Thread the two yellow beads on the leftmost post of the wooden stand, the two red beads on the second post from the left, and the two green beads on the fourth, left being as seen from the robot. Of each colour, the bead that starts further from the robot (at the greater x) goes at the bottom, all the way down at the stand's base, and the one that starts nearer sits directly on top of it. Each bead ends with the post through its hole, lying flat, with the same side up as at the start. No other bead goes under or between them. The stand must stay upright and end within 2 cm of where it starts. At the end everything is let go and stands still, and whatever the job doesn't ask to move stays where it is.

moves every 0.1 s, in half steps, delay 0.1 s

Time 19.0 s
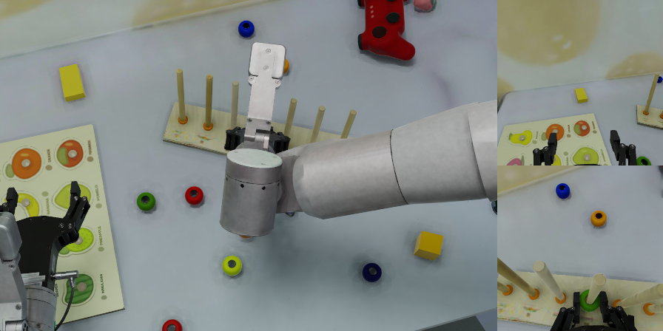C568 R503706345506574567599504487027e569620297 L433683313491525596600500510070e454676172

R498500500502500500505
hold
hold
hold
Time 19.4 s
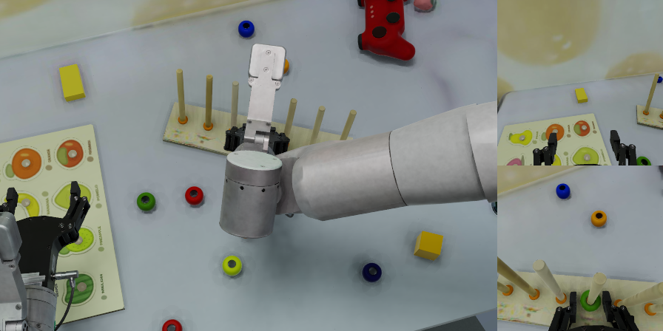C568 R503706345506573568599505487033e569621297 L433683313491525596600500510070e454676172

hold
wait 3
R499480485 L523504507498500500471
R496458471 L547506512498500500471
R492438468500496502500 L541502511500502498480
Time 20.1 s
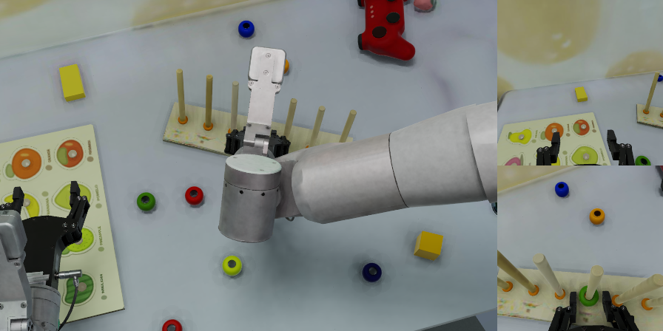C568 R503704341506574567599504487033e570619297 L437684314490526596599500510046e455676173

R494428472500492502500 L518498504500502498495
R497434477500492500500
R502430482500488500500e525440507 Le486498499
R508426483498482500500e538432504 Le484498499
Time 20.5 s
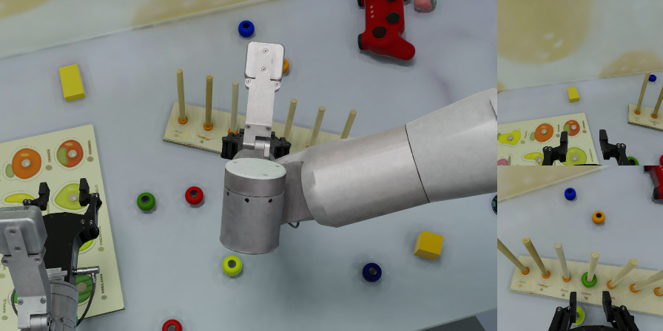C568 R502692335502575566600504493033e574611298 L439684314491527596600499510042e456676173

R512420492500480500500
R529430508500482500500
R543436521498484500500
R551444529498488500500
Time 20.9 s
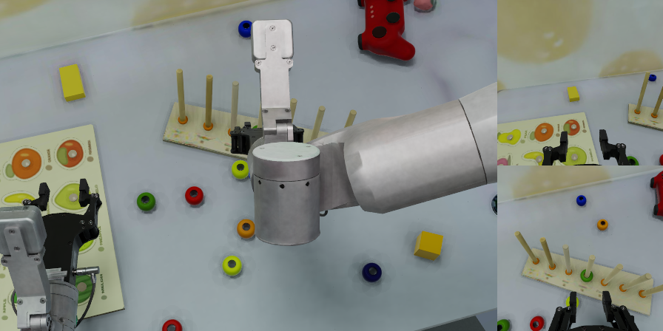C568 R507679334494576564600502507033e584601297 L439684314491527596600499510042e455676173

R555460538502494500500
R562476546
R564486546500500500500
R563496548502504500500
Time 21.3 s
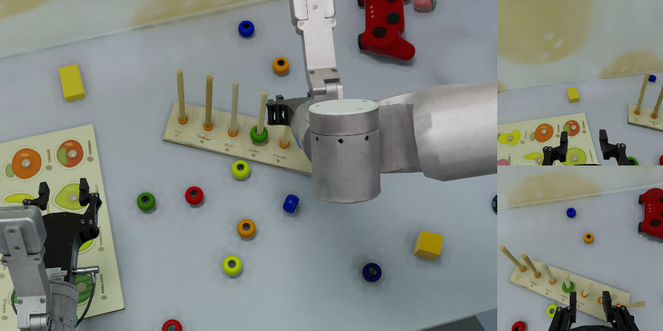C568 R517674341491576564599502512033e596597294 L439683314491527596600499510042e454676173

R565506549502510498500
R564514546502512498500
R560522543502514498500
R561532539502518498500
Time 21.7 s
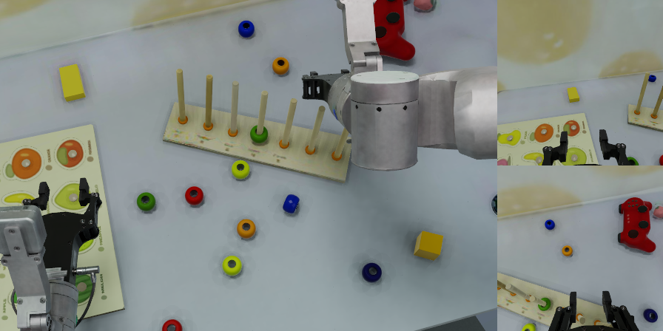C568 R528676350496575566600501505033e603598292 L439683314491526596600499510042e454676173

R558534537502518498500
R557540532502516498500
R555546530500512498500e516530493
R552546525500510500500e516532493
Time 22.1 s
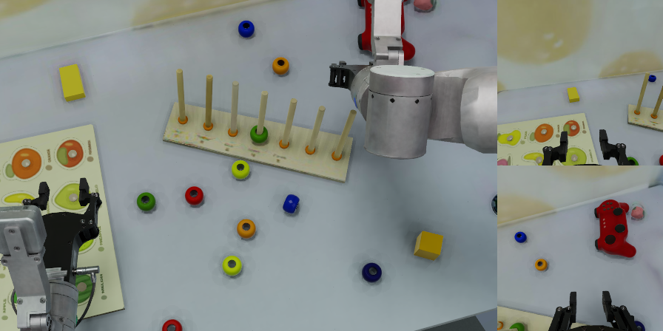C568 R539684357504573568600500495033e605601291 L439683314491526596600499510042e454676173

R536532516500508500500
R528528512
R524526513
R526526512
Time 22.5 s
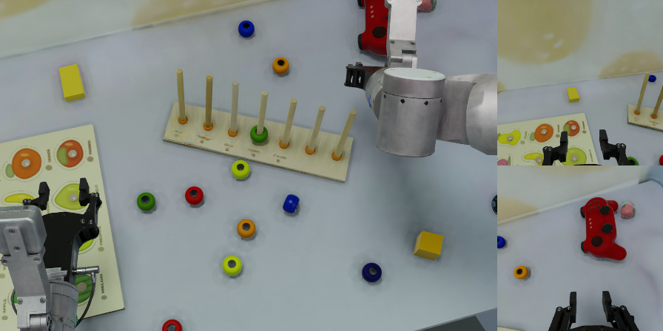C568 R544690360506573568600500492033e606604290 L439683314491526596600499510042e454676173

R523520509 Le490498500
R519518506 Le490498500
R515514505
R515512505
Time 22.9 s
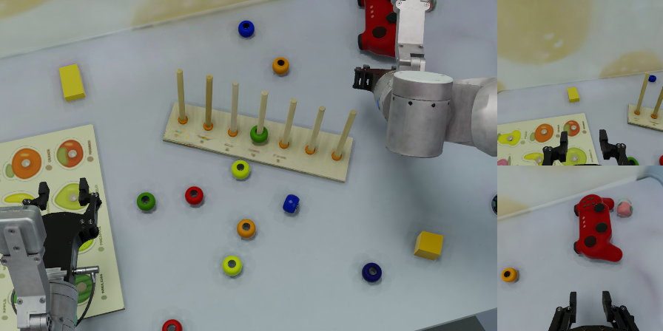C568 R547693362506573568600500492033e607606290 L439683314491526596600499510042e453676173

R513510507e512516492
R515512507e512516492
R514514503
R510508502
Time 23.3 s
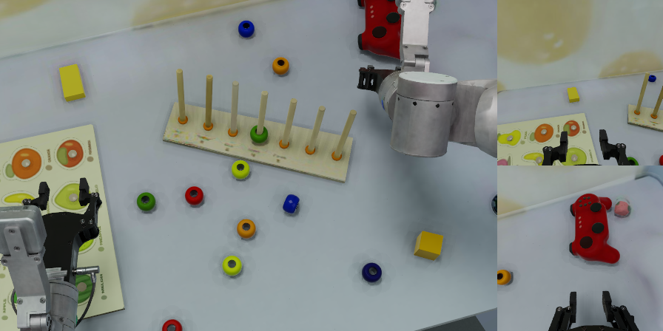C568 R549695363506573568600500491033e608608289 L439683314491526596600499510042e453676173

R506502501
R504500503
hold
L509508508498500498500e502502509
L536528524493498492500e509510526
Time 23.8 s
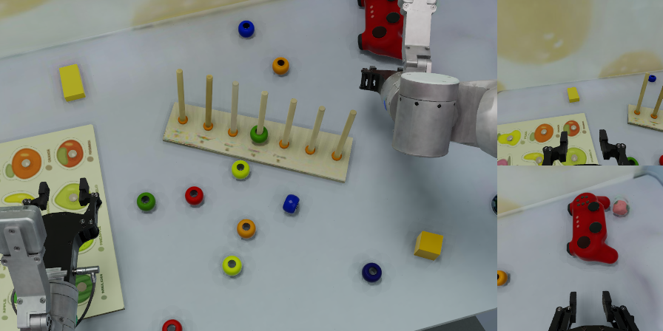C568 R550696363506573568600500491033e609608289 L440683315491526596600499510042e454677175

L577556543485498485500e520518551
L625570559479502481500e527522573
L660566564476506487500e532520591
L684554559475512495500e535514597
